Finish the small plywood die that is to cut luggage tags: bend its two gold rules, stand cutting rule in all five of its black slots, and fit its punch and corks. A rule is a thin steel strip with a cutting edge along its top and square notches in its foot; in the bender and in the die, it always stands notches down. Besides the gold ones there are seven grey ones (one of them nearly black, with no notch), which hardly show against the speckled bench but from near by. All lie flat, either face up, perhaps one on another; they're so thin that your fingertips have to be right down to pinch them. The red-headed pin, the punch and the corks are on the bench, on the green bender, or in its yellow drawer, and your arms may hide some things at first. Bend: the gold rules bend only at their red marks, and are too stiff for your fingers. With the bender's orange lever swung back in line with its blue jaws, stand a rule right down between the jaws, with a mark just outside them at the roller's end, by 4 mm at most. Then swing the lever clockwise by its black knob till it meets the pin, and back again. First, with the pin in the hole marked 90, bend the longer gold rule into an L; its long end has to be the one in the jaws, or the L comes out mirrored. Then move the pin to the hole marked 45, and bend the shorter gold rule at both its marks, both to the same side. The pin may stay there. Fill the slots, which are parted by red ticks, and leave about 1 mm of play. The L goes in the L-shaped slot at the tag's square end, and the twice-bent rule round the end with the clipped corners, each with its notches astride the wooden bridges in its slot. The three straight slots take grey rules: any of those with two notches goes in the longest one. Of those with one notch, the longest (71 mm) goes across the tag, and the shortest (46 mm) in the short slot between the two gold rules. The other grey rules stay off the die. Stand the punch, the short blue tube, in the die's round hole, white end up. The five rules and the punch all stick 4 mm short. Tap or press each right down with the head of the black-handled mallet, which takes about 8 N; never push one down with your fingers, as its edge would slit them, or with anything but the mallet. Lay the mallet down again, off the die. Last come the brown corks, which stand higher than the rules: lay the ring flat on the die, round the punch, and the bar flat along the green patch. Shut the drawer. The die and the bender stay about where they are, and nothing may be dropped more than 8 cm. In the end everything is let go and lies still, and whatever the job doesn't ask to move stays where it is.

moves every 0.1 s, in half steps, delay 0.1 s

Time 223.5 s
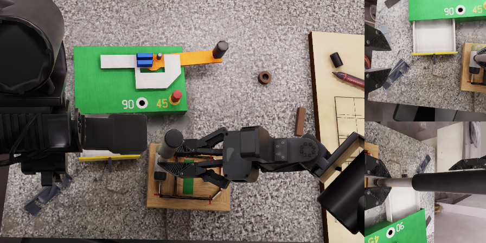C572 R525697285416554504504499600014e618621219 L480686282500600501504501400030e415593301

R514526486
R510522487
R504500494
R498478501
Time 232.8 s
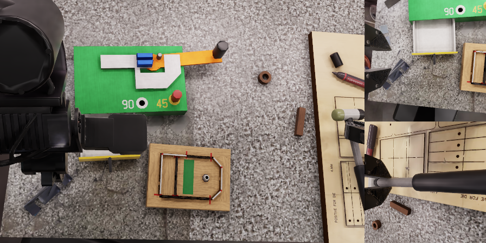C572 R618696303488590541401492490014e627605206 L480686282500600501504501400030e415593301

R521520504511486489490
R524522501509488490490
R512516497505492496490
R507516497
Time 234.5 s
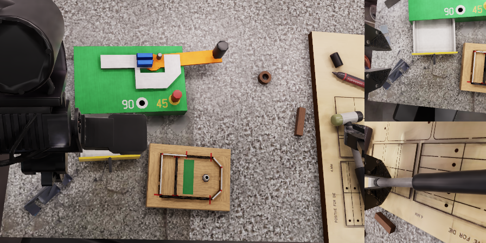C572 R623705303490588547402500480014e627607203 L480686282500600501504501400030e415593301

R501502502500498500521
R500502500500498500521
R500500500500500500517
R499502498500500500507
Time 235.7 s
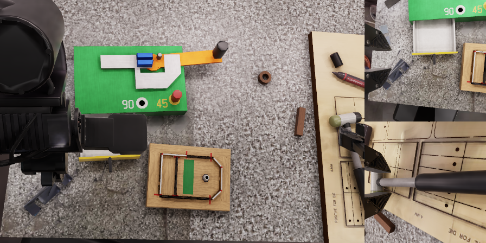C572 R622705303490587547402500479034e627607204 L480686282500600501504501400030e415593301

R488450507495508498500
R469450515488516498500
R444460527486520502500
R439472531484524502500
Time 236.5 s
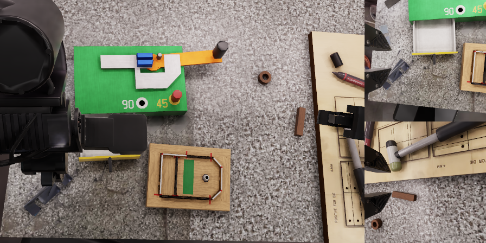C572 R606696308501595531400499508034e622612220 L480686282500600501504501400030e415593301

R473532507491514499500
R476528504492510501500
R484520502496506500500
R492518501
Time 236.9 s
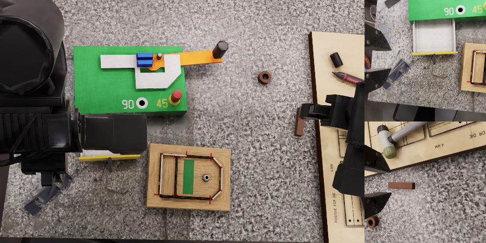C572 R601701310504597526401500517034e618616226 L480686282500600501504501400030e415593301

R495520498
R497522497
R497520497
R497518497
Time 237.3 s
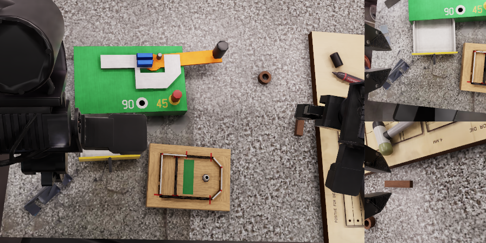C572 R601704311505597525402500517034e616618227 L480686282500600501504501400030e415593301

R497518499e490516502
R497514499e490514502
R495508498
R497504499
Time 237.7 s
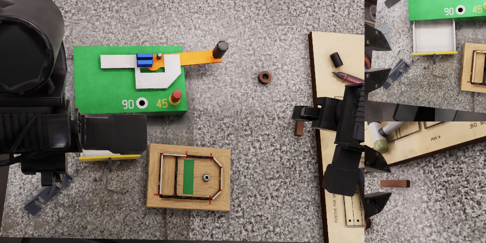C572 R600707311505597525402501517034e615620227 L480686282500600501504501400030e415593301

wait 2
R497510499
R497516499
R497518499
R499518498
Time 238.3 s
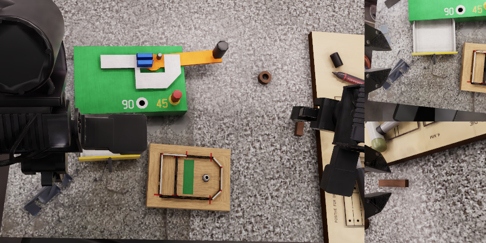C572 R600708311505597525402500517034e615620227 L480686282500600501504501400030e415593301

R497518499
R497518497498502501500
R497512497
R499506498498500501466
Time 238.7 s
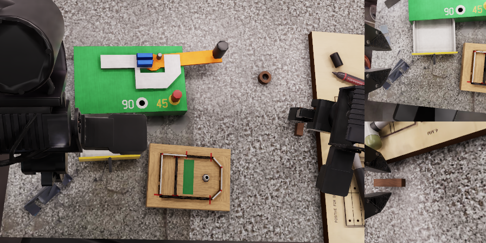C572 R600711311505597525402500518034e614621227 L480686282500600501504501400030e415593301

R499504498500500500466
R500502500500500500476
R499502498500500500488
R501502497500500500487
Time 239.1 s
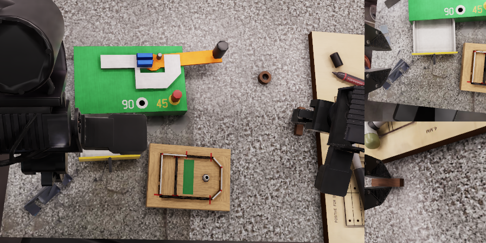C572 R600712311504597525402500518013e614621227 L480686282500600501504501400030e415593301

R501502497500500500487
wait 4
R501482497
R501462497
R477464490500498500490
R449474482
R440488475500496500490
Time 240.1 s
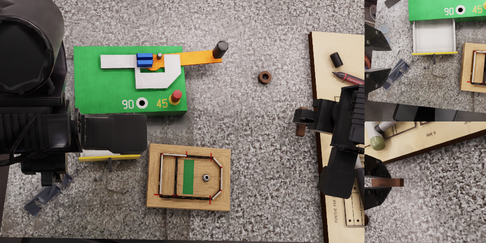C572 R597707309505597524402500518013e615621225 L480686282500600501504501400030e415593301

R441492472500494500490
R438490471502494499490
R432492467
R456496477501496502490
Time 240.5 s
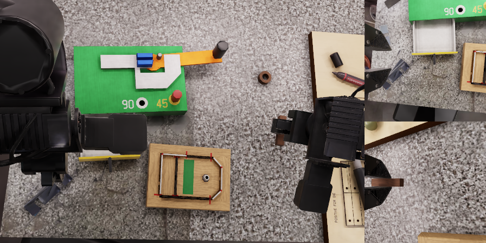C572 R584705303505597525401501515013e615623222 L480686282500600501504501400030e415593301

R456496477
R448490474500496500490
R430492466499494503490
R453496480
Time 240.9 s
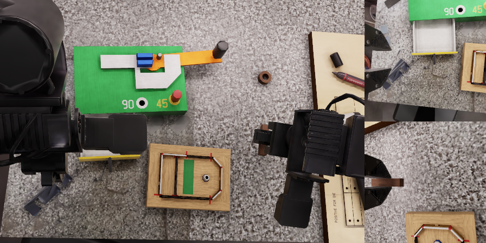C572 R575703297504597525401501513013e615625219 L480686282500600501504501400030e415593301

R450496479500496500490
R442490474500496500490
R421492466499492503490
R450496479
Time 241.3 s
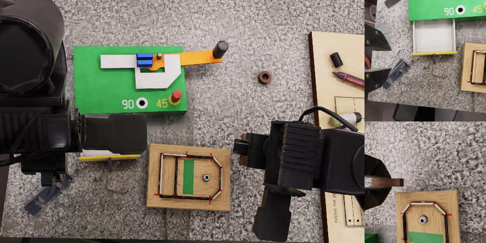C572 R565702292503597525401501510013e613628218 L480686282500600501504501400030e415593301

R450494479
R444490473500496500490
R424492467501494502490
R450496477e481522497
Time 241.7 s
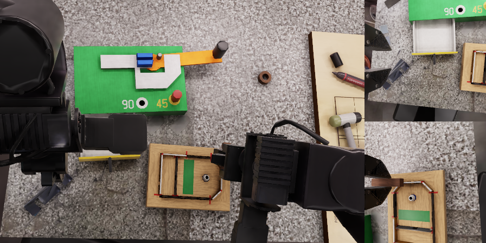C572 R554701287503597525400501508013e611632218 L480686282500600501504501400030e415593301

R455496480501496502490
R456494482
R450494479499496503490
R461496484
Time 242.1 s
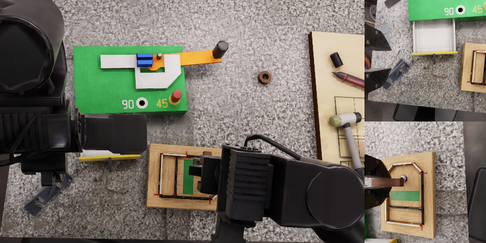C572 R545700283502597525400501506013e607635218 L480686282500600501504501400030e415593301

R469496489501496502490
R477498492e502496510
R488506496e504492509
R498510501
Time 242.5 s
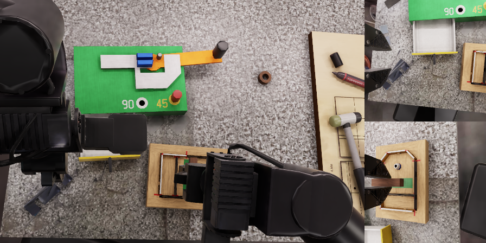C572 R540700280501597525400499504013e606637218 L480686282500600501504501400030e415593301

R501512502
R500514500
R500516500
R497516499
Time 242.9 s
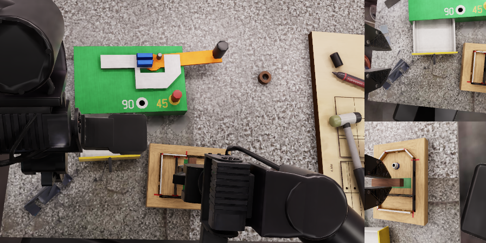C572 R540703281501597525400500504013e606636219 L480686282500600501504501400030e415593301

R497508499e503494507
R496502500e504494509
R502496504
R501496502
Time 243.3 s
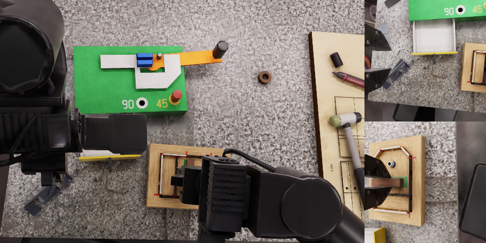C572 R540705280501597525400500504013e606636219 L480686282500600501504501400030e415593301

R501498502
hold
R501504502
R502508504
R502512504
R501514502
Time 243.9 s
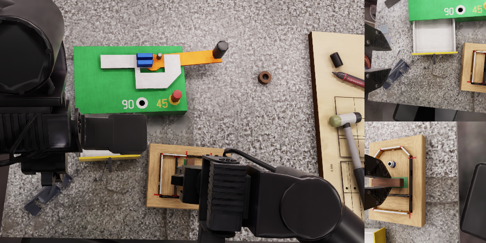C572 R540706281501597525400500504013e606636219 L480686282500600501504501400030e415593301

R497508499
hold
hold
hold
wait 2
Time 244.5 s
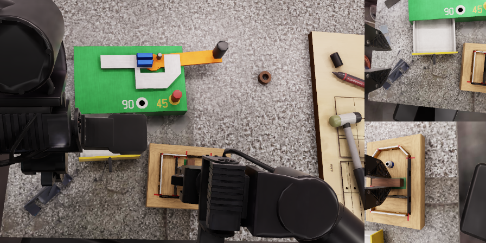C572 R540707281501597525400500504013e606636219 L480686282500600501504501400030e415593301

hold
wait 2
R501500502500500500514
R501500502500500500510
R501500502500500500508
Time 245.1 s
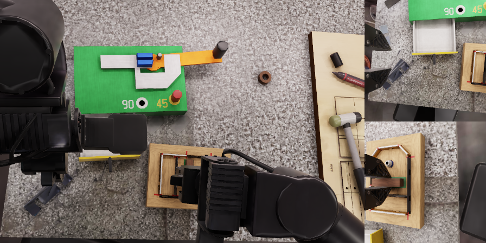C572 R540707280501597525400500504017e606636219 L480686282500600501504501400030e415593301

hold
hold
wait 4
R500480500
R500462500
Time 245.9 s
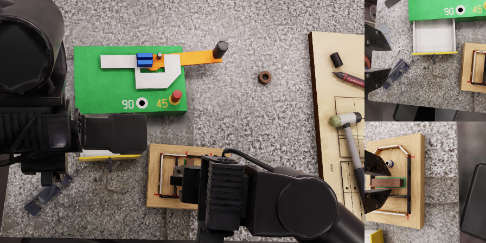C572 R540707280501597525400500504022e606636219 L480686282500600501504501400030e415593301

R520468527502494499517
R542486550502490499517
R549494556501492497512
R549496556501492497500
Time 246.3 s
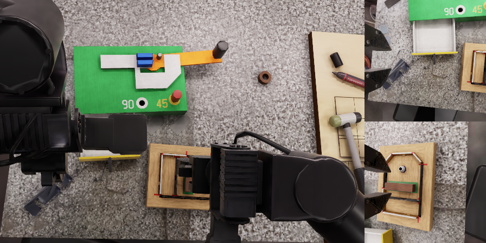C572 R543702285499597524400499498036e608633223 L480686282500600501504501400030e415593301

R548498558501490497500
R551496566501490497500
R534496545502494499500
R534496545502494499500
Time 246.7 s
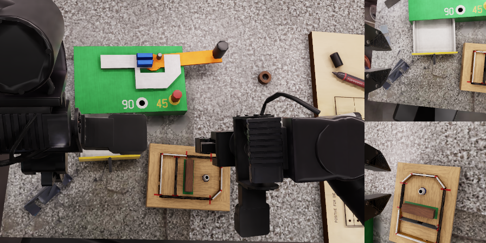C572 R552702296497597524400500491038e609628229 L480686282500600501504501400030e415593301

R539500549502488499500
R552498563501488497500
R532496541
R531496544502494499500
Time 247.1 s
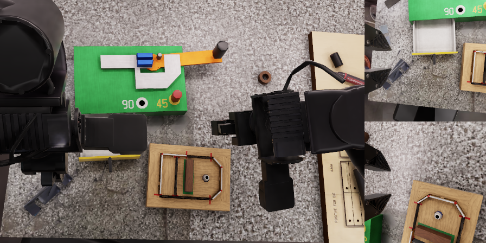C572 R559702305496597524401500483038e608624235 L480686282500600501504501400030e415593301

R538500549502490499500
R551496561502490499500
R530494542500494500500
R531496539501494497500
